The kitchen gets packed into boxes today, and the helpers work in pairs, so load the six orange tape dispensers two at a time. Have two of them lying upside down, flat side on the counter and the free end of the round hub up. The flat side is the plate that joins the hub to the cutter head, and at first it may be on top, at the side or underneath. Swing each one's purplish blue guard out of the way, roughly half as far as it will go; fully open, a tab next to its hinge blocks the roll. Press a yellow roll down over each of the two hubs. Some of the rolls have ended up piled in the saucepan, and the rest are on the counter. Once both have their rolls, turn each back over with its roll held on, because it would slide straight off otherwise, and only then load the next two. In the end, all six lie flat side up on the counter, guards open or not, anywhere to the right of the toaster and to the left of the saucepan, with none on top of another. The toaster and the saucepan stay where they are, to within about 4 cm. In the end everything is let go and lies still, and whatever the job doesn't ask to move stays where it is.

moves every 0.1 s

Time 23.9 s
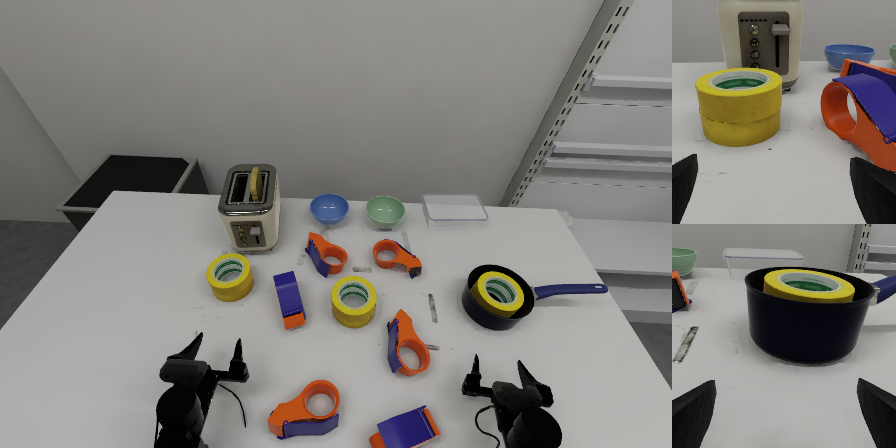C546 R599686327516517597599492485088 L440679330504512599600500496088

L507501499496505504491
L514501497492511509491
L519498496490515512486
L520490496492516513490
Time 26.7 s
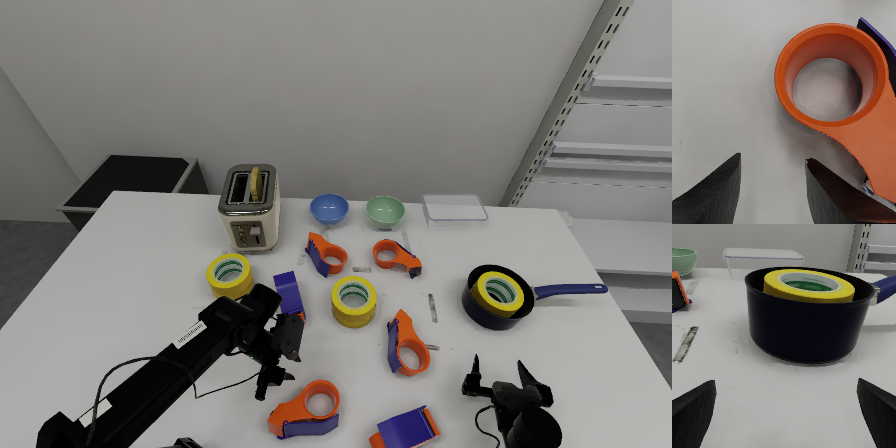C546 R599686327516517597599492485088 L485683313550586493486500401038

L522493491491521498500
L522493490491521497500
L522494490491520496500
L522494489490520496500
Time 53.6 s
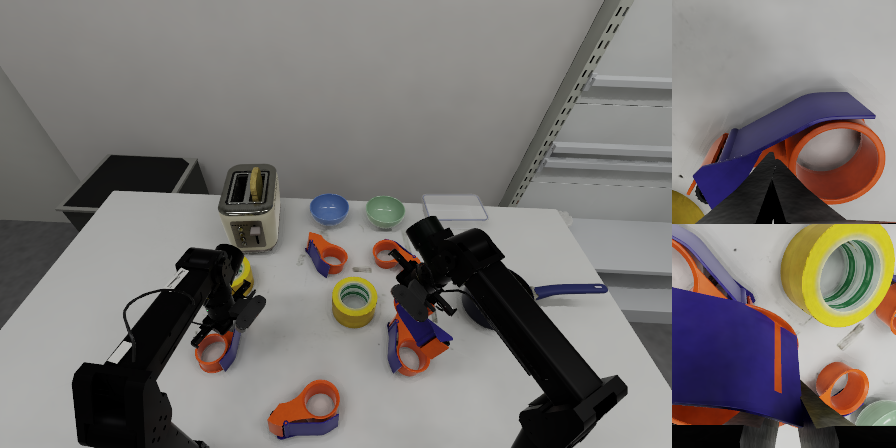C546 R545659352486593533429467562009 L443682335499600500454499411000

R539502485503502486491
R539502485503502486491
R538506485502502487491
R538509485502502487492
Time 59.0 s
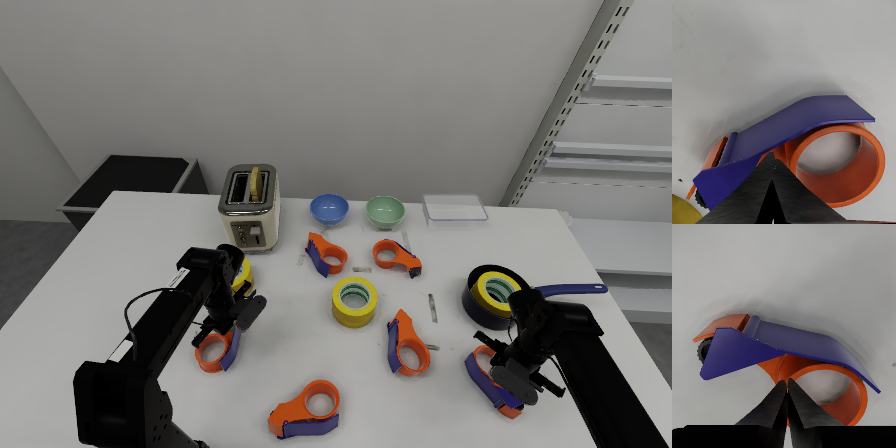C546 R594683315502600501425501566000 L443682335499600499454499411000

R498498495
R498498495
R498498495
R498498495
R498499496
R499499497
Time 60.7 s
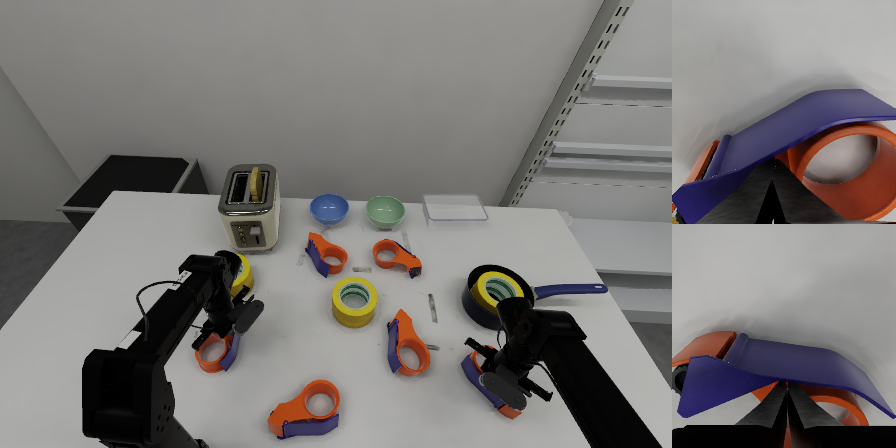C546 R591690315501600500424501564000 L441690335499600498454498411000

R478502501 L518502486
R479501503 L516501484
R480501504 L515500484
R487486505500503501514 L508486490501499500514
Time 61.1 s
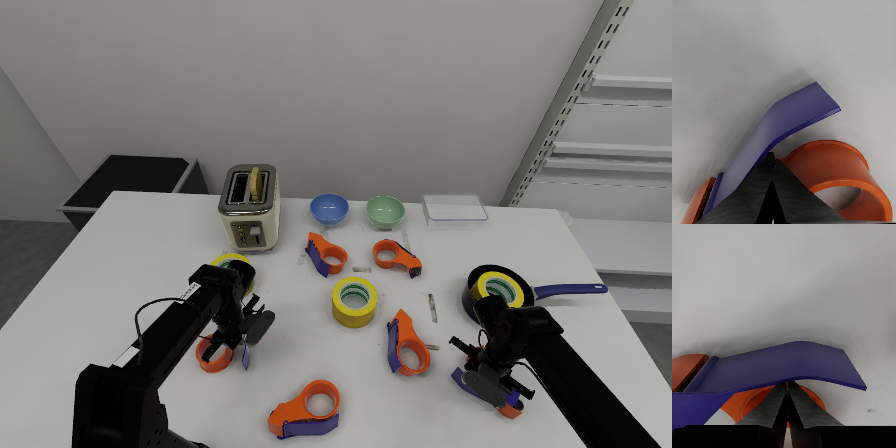C546 R583690316501600499424501565001 L448689330500600499454499411002

R494471504500503501505 L502473497500499500505
R492473509501508501512 L497471512499496499521
R487483515501512502510 L495476523498494497518
R485490519501514503508 L494483526497493496513
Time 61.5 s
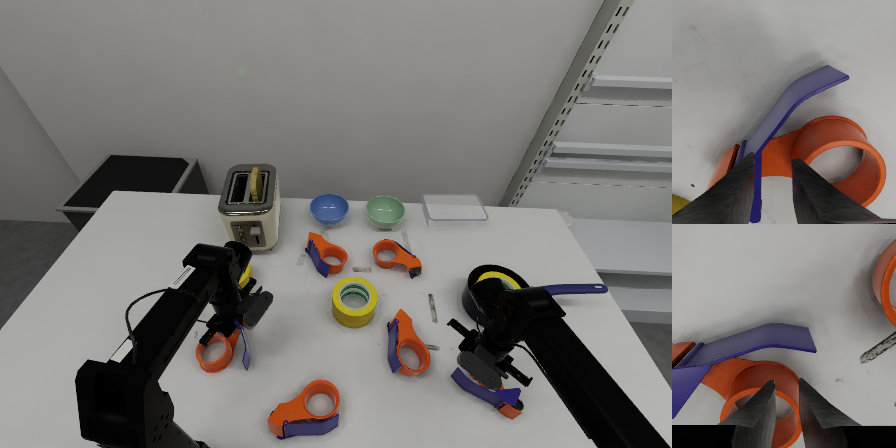C546 R580681321499600502430498572014 L447679336502600499458500409023

R485492520501515504515 L493486527497493495516
R484494520502515504514 L492488530497492495515
R484495521502516504508 L491490532497492495508
R489497515502511503500 L494494519498495496500
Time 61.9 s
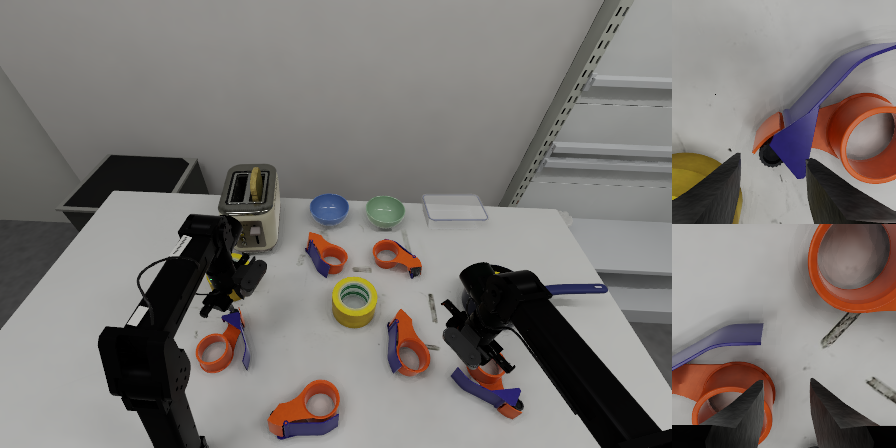C546 R575678329495600504444494582027 L444675349508600497467500405038

R488497516502511503509 L491497518498495496500
R485496519502512503509 L488496525498493495500
R481496522502515504505 L484497532498491494500
R488497515501511503500 L490499518497494496500
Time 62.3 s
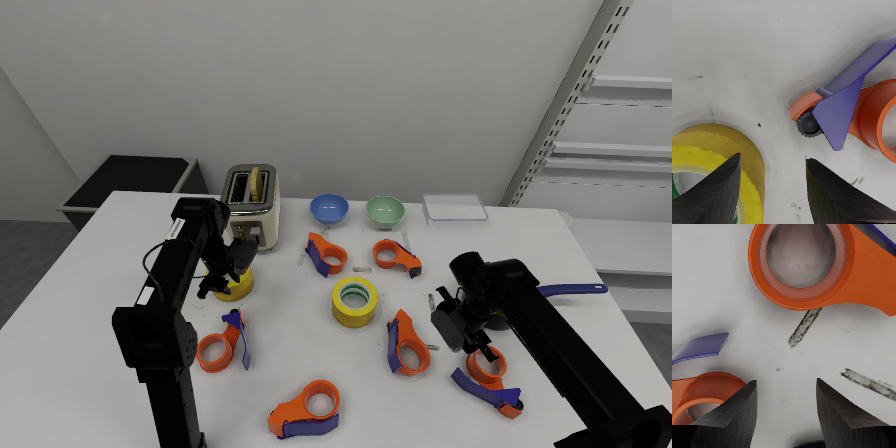C546 R570677335493600507456491589035 L439673359514599496476500403038

R486498515501511504500 L487501517501494495500
R483497519501513505500 L482502522504492494500
R479497522502515506500 L476505529506490493500
R478497523501516506500 L474509528508491493500
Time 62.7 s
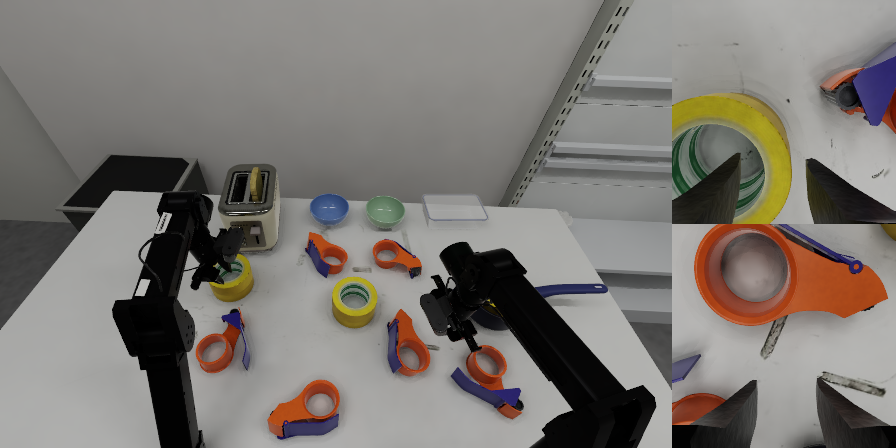C546 R564676341490599509470489595035 L432674367521598503487506401038

R475497524501517506500 L474510527511491493500
R478499521501515506500 L476509523510492494500
R475499522501517507500 L487507514506496496500
R471498525500519508500 L498505506
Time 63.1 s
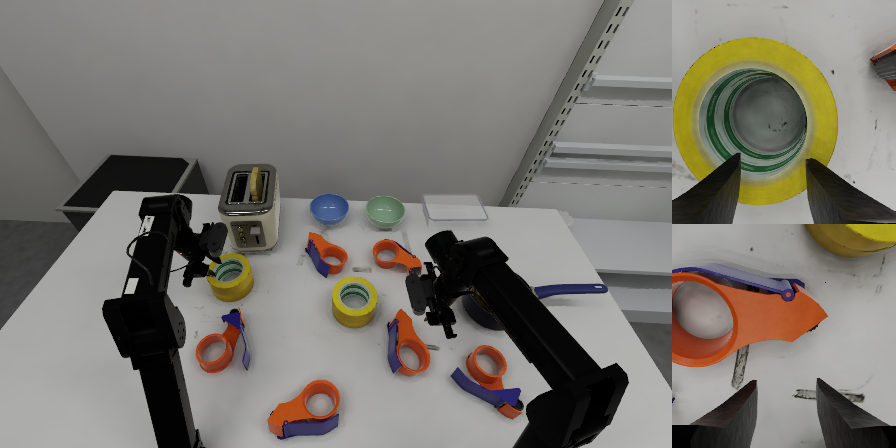C546 R557675348486598511487487598035 L425676374526595515496517401038

R476499519500514506500 L502503502
R476501518500515507500 L501503501
R472500521500518508500 L501503500
R476501518500514507500 L501503500
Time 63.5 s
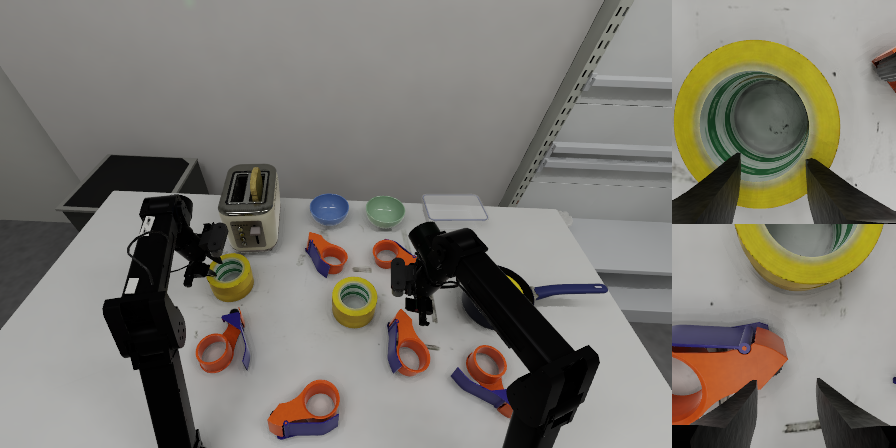C546 R547675356480597514509488599035 L425677374527595515496517402038

R475502518499515507500 L500502501
R470502520498517508500
R474503516499513507500
R476503514498513507500
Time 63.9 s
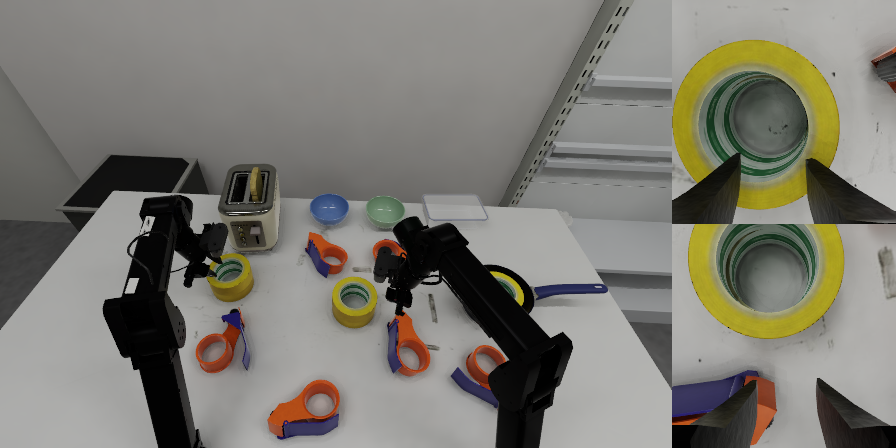C546 R538675361476596516527491596035 L425677374527595515496517401038

R476501516499514507500
R474503514498514507500
R483503510499509505500
R486502509500507504500
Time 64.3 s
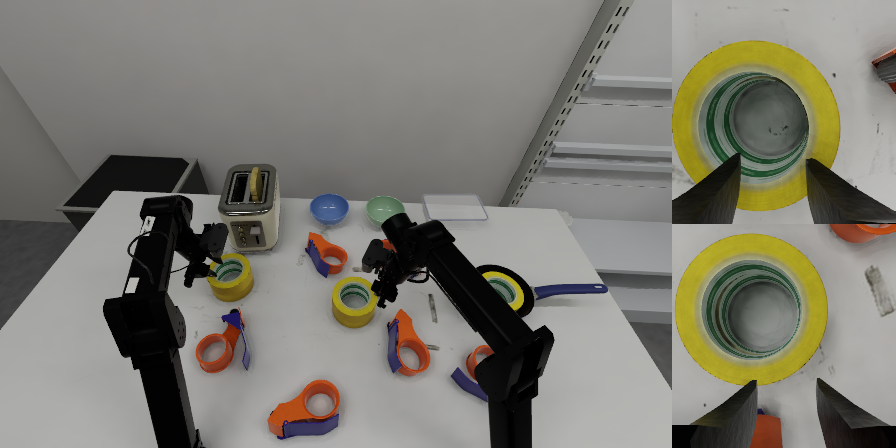C546 R531676364472595517540496592035 L425677374527595515496517401038

R486502510500507504500
R484503510500507504500
R487503509500506504500
R489502508500505503500
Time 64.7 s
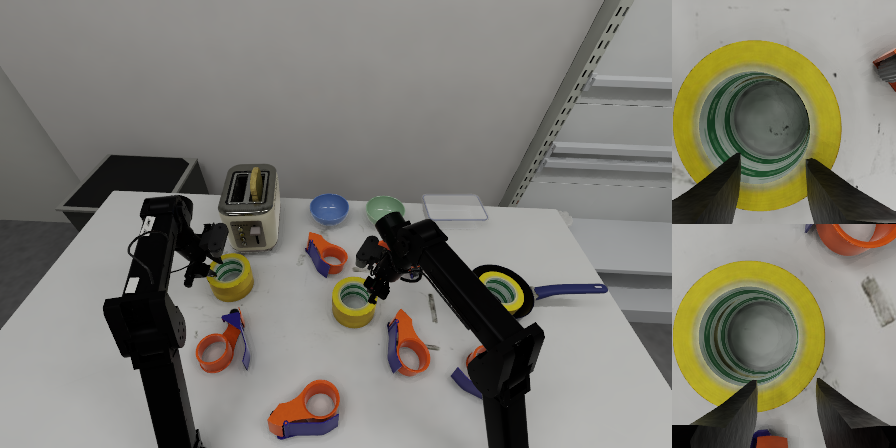C546 R527676366470594518546498589035 L425677374527595515496517401038

R489502508500505503500
R490503507500505503500
R490503507500505503500
R491502508501504502500
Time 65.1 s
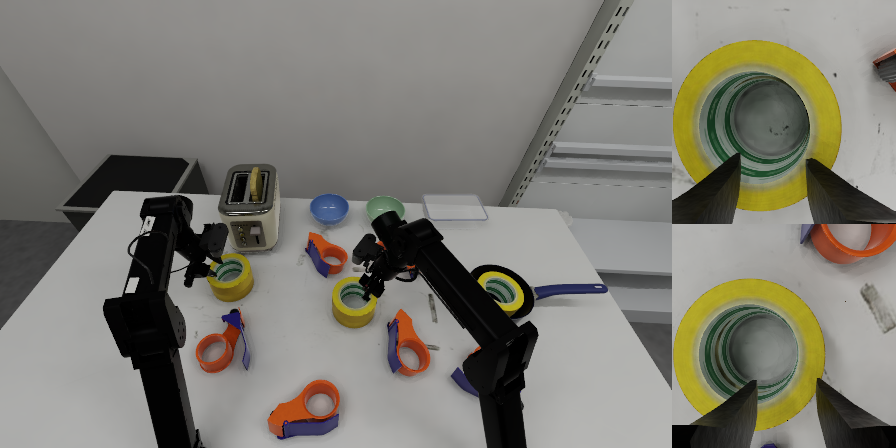C546 R525677367469593518551500586035 L425677374527595515496517401038

R494501506
R496502505
R497502505
R498502505
R498502505
R498502505
R497502505
R497502505
R498502505
R498501505
R497502505
R498502505
R498502505
R498502505
R496509516 L507504489492500499500
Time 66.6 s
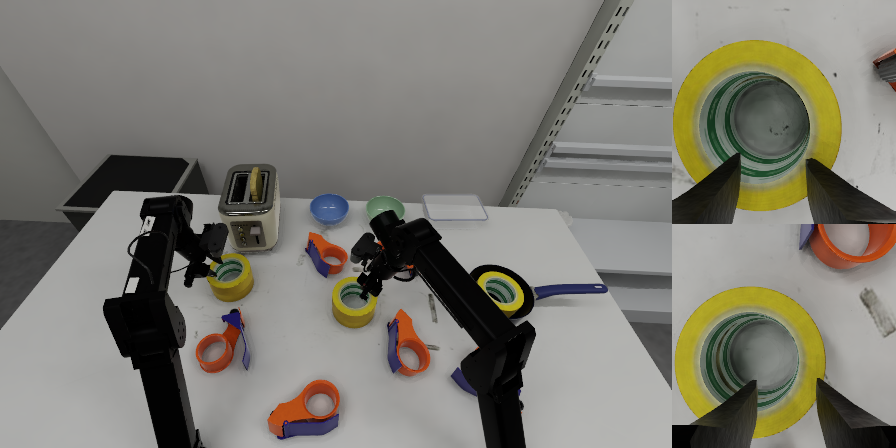C546 R524677368468593518552501585035 L425677374527595515496517402038

R493517526501500501500 L513508478484500499500
R495525523 L514517476484500499500
R498528514 L509523481488500500500
R497521508 L503521490493499500500
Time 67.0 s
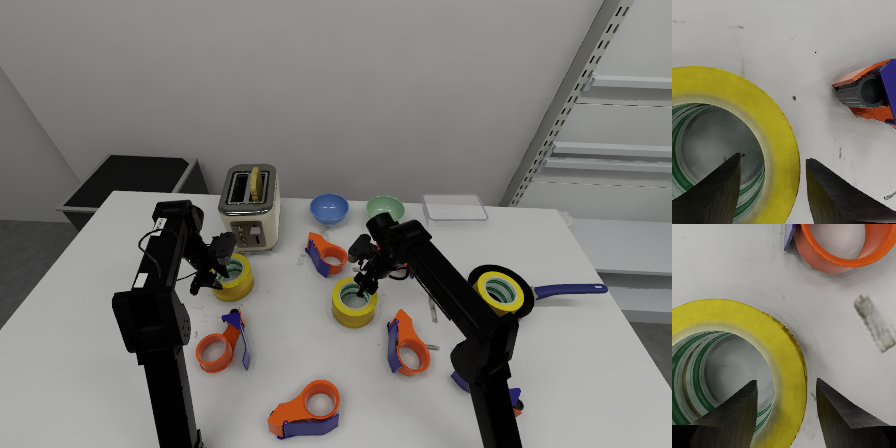C546 R523686373469594517552502585035 L430684367530595499496500400038

R497515507503500502500 L500516496
R497505506503501502464 L499509498499500501462
R497500507503501502464 L500503498500500501462
R498499505502500501478 L500500499500500501476
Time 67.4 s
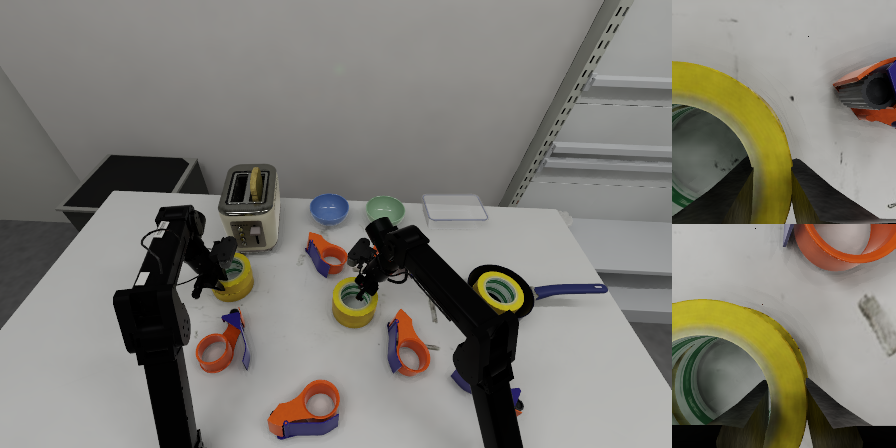C546 R522688374468593518552501586022 L430687367530595498496499400021

R498500505502500501479 L500500498500500501480
R498500505502501501479 L500500498500500501480
R498500505502501501479 L500500498500500501480
R507486505 L498484491499501502490
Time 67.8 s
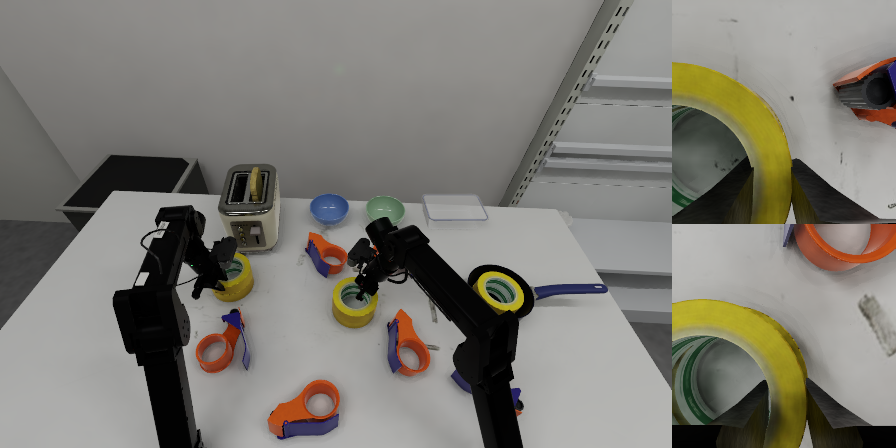C546 R523688374468593518552501586022 L430687367530595498496499400021

R516472505 L496469483499503502490
R528473505502503501490 L495469470500506501490
R534482503501503501490 L494476463501507501490
R536490502501503501490 L494484460500508501490
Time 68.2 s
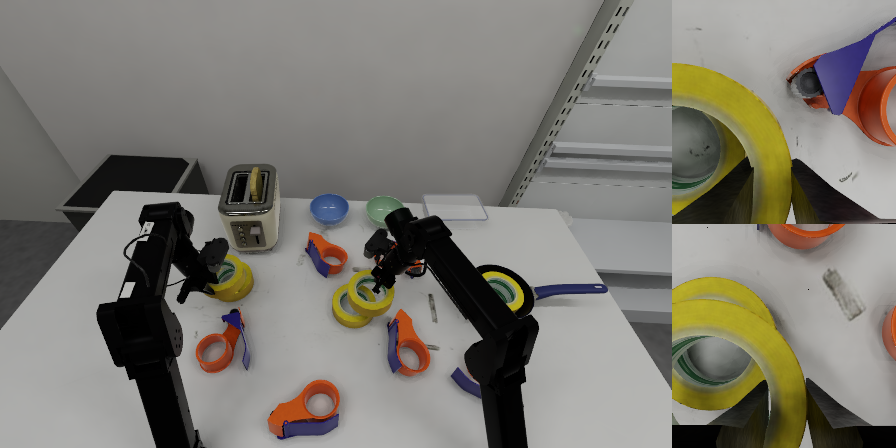C546 R532680374470593519554500584022 L428678358529596497491499400021

R520495502 L497491475499506501490
R519493502 L498493474500506500490
R524491501502501502490 L499493467500507500490
R533490501502502502490 L497490459500508501490
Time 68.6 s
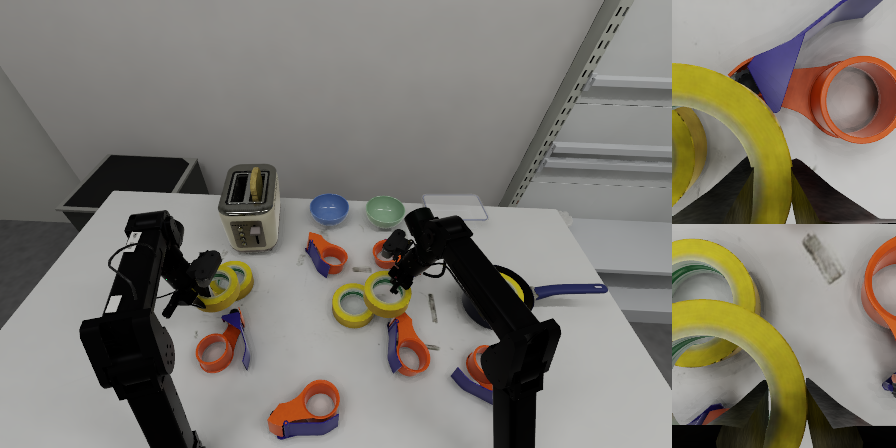C546 R543679373471594519556501583022 L426676347528596494484498401021

R522492503502502502490 L499492474501506501490
R520494500 L501495473500507500490
R524494496501501502490 L502497466500508500490
R532491495502502502490 L501496458500508500490
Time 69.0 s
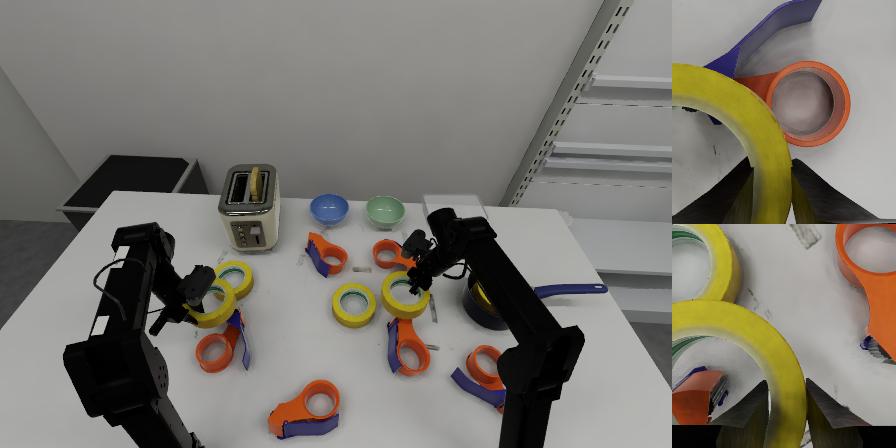C546 R554677372471594519558501581022 L426674336527596492476499403021

R521493499502502501490 L501496473500506500490
R519495497 L502499474499506500490
R524496493502501502490 L504501467500507500490
R533493490502503502490 L504500459500508500490
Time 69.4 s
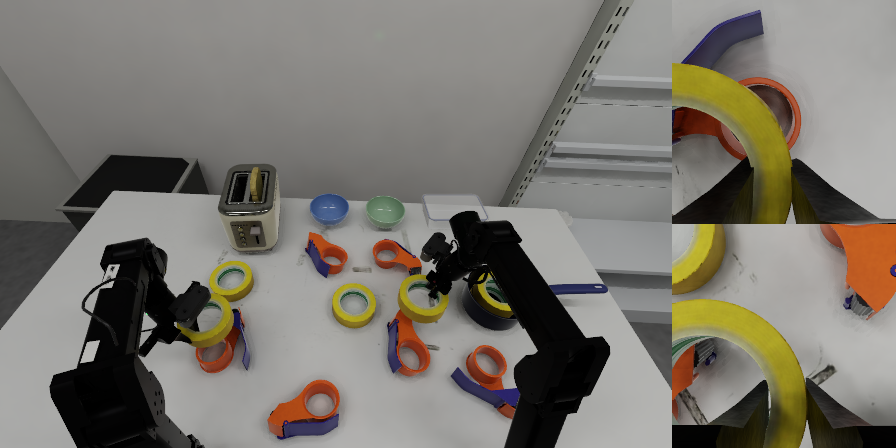C546 R567676368472594520561501579022 L427674323527596490468499405021

R521493497503502502490 L503499473500505500490
R517495494502501502490 L502506484499504500490
R521497489 L502513489
R531495486502502502490 L502516488500502500490
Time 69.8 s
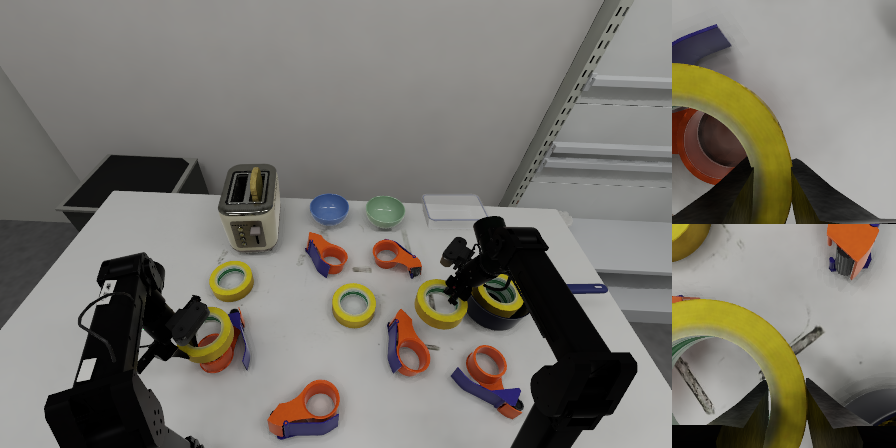C546 R577674363473594521563501577022 L427677317527596488464499407021

R520495493502502502490 L501509492
R516497491502501502490 L500502495
R519498485502501502490 L501498497
R528497481502503502490 L501498496
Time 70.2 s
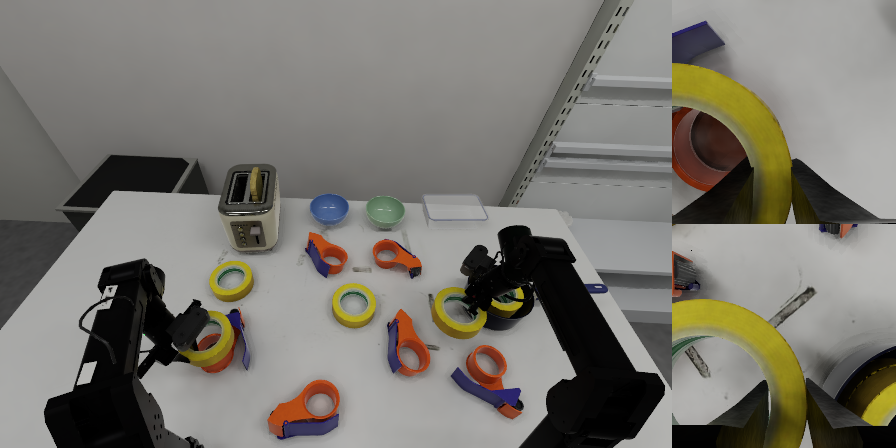C546 R586674357473594522566501575022 L427679317527596489464500407021

R517496490503502502490 L501498496
R514498487502501502490 L501498496
R516499482502502502490 L502499496
R524499477502503502490 L502499496
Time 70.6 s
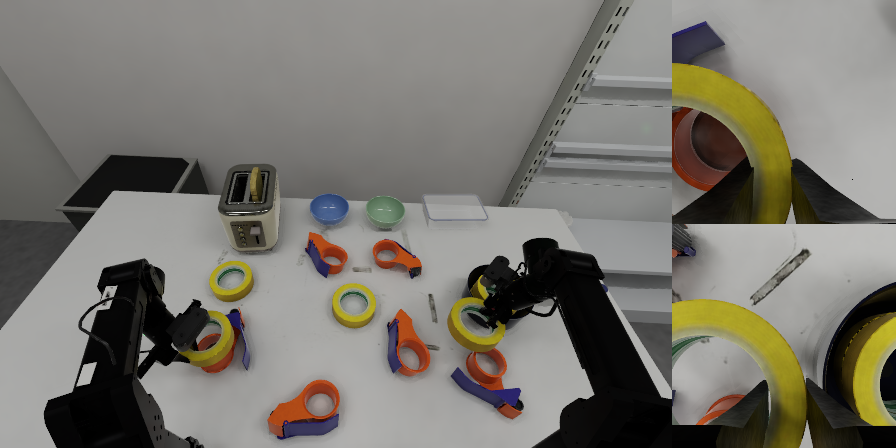C546 R594674349474594523569501573022 L427679317527596489463500407021

R514499487503501502490 L501499496
R511500487503501502490 L501499497
R510501485503501503490 L501499497
R514500483502502502490 L501499496
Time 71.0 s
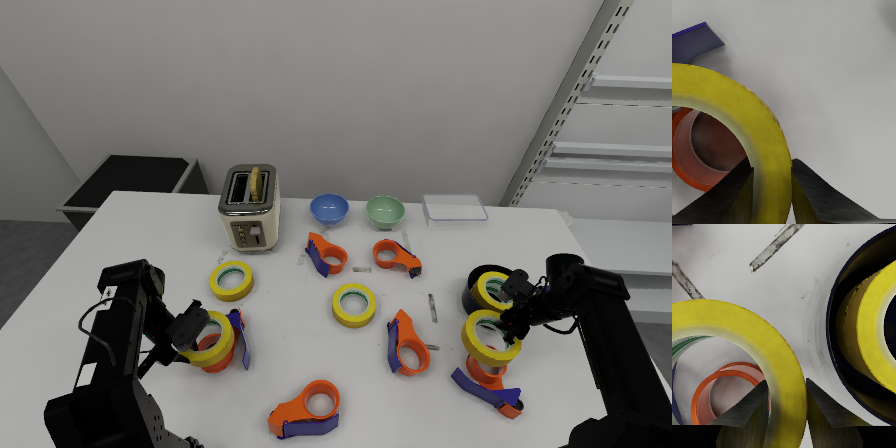C546 R600674342474593525571501571022 L427679317527596489463500407021

R510500487502501502490 L501499496
R506500490502501502490 L501499497
R503503495502501502490 L501499497
R501506498502500502490 L501499497
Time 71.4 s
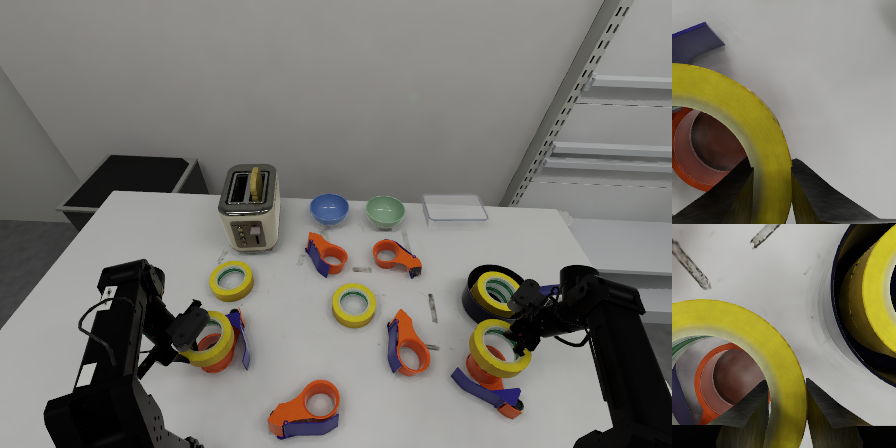C546 R604676337474594524572502570022 L427679317527596489463500407021

R500506500503500502490 L501499497
R500505501503500502490 L501499497
R500504502503500502490 L501499497
R500505502503500501490 L501499498
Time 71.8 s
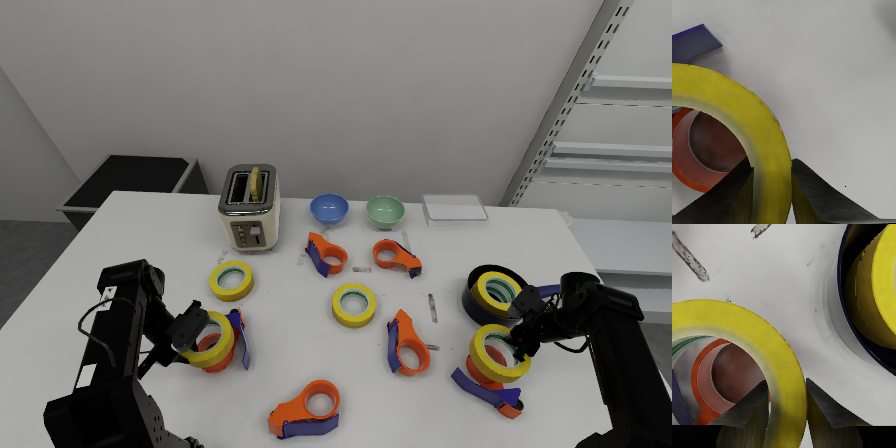C546 R604679336474593525572502570022 L427679316527596489463500407021

R500504502503501501490
R500501503503501501490
R500499504
R499498504
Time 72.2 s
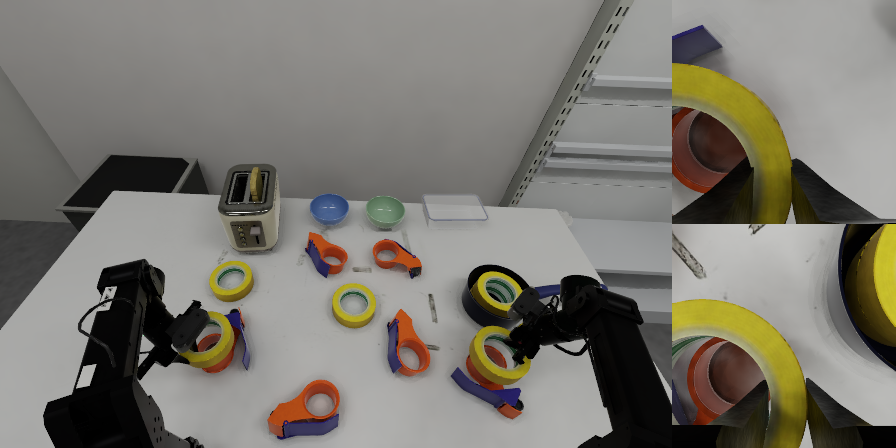C546 R604680335474593525572501569022 L427679316527596489463500407021

R499498503
R499498503
R499499503
R498499503
R498499503
R498499503
R498499502
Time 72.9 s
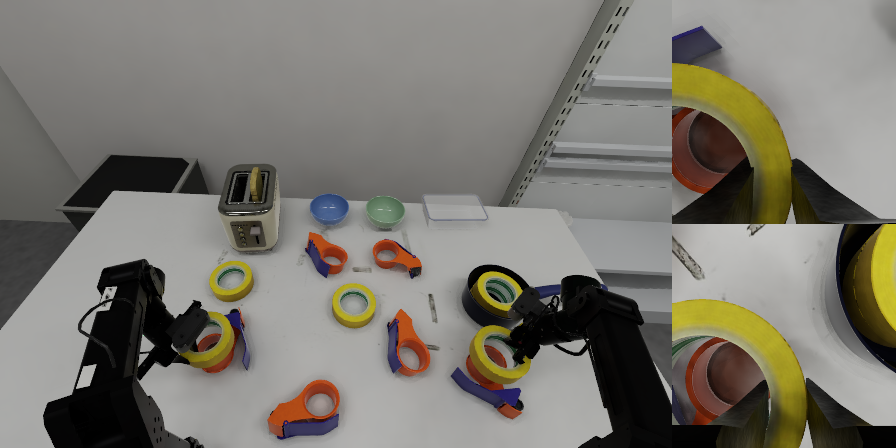C546 R605680336474593526572500569022 L428678316527596489463499407021

R498499502
R499499502
R499499502
R499499502
R499499502
R499499502
hold
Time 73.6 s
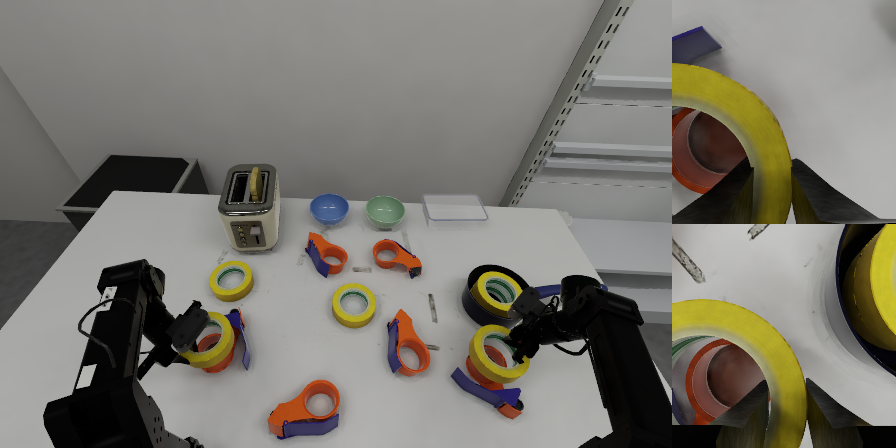C546 R604680336474593527572500569022 L428679316527596489463499407021

hold
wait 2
R500510504492500502490 L499510495505500495490
R501520507485500503490 L498518492510500491490
R501518503487500502490 L499513496510501492490
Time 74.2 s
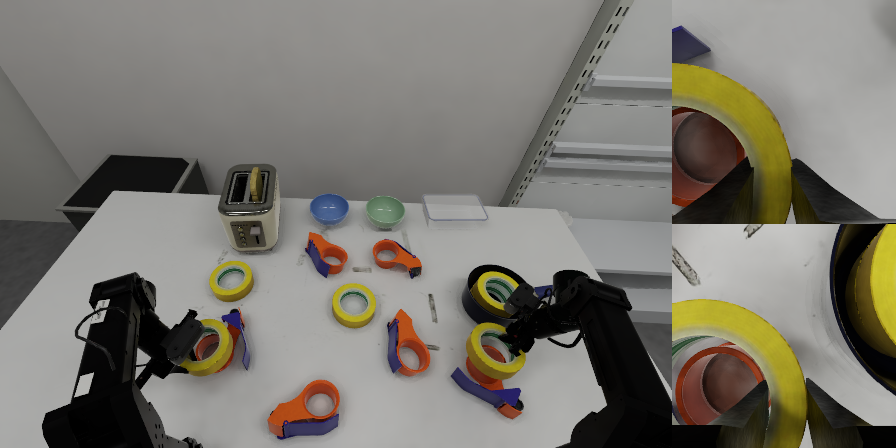C546 R604683339471593520572508569022 L427682313532595492464504407021

R502514498488500501490 L500512503512502494490
R501513497489500502490 L501514504512501494490
R501513497491500501490 L500511504509501495490
R500506492495500500490 L502504510506501497490
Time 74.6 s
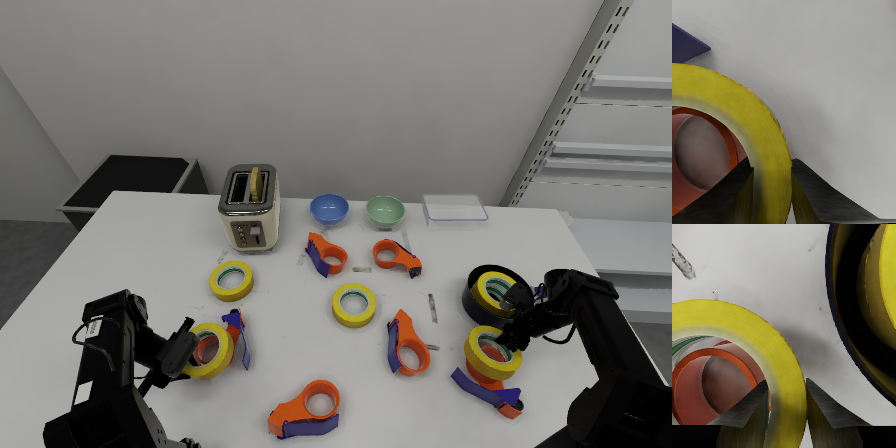C546 R604689339467594509572519567022 L427687313538593502464517408021

R499501489 L505501512504500499490
R499501489 L505500510
R499502490501500498490 L504500509499499500490
R499502491504500497490 L503499508496499501490
